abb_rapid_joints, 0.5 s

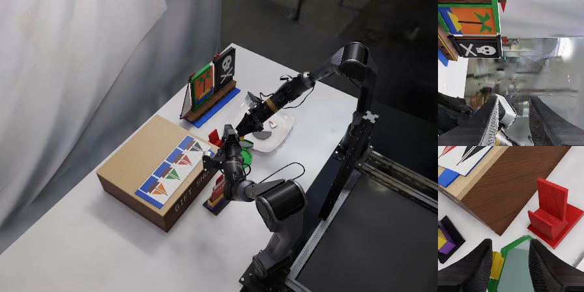R joints 17 103 -44 -73 -37 71, 345 -57 121, 42 72 -55, 63 -67 -40, 30. L joints -21 88 -27 31 -59 -108, 318 63 250, 67 -75 0, 1 0 100, 26. Camera -109 693 1158, 36 -49 -79, -81 -59 0
T_ROB_R: MoveAbsJ [16.9,102.7,-44.1,-73.4,-37.3,71.0], vmax, fine, tool0;
T_ROB_R: g_MoveTo 29.6;
T_ROB_L: MoveAbsJ [-21.4,88.0,-27.1,30.6,-59.4,-107.8], vmax, fine, tool0;
T_ROB_L: g_MoveTo 26.3;

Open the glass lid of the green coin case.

T_ROB_R: MoveAbsJ [11.3,98.4,-43.1,-85.0,-37.4,78.9], vmax, fine, tool0;
T_ROB_R: g_MoveTo 29.5;
T_ROB_L: g_MoveTo 26.7;
